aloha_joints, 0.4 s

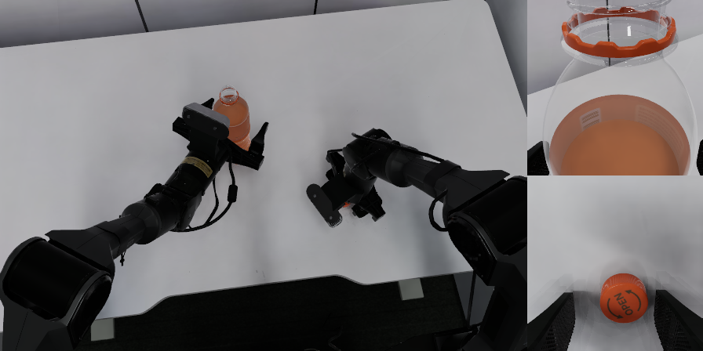R joints 24 115 -60 -3 42 -91, 304 -177 17, -1 -1 -100, 89 45 -1, 53. L joints -35 114 -55 -2 -36 3, 438 17 140, 79 -52 -33, -56 -83 -1, 99. Camera 24 22 953, 35 -4 -94, -13 -99 0
[-0.605, 1.984, -0.961, -0.034, -0.633, 0.058, 0.99, 0.423, 2.000, -1.055, -0.054, 0.725, -1.580, 0.53]

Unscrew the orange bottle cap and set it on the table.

[-0.606, 1.989, -0.952, -0.038, -0.616, 0.060, 1.00, 0.422, 2.002, -1.055, -0.054, 0.722, -1.580, 0.55]
